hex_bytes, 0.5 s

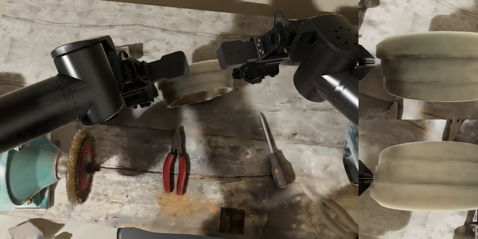R 148 785 352, -32 95 6, -23 -14 96, 0. L -67 784 300, 25 95 20, 23 14 -96, 0. Camera 883, 0 96 29, 100 0 0

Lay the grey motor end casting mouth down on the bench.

8227C5819B617FC90CFFF81D8398194B080C6FCFFF
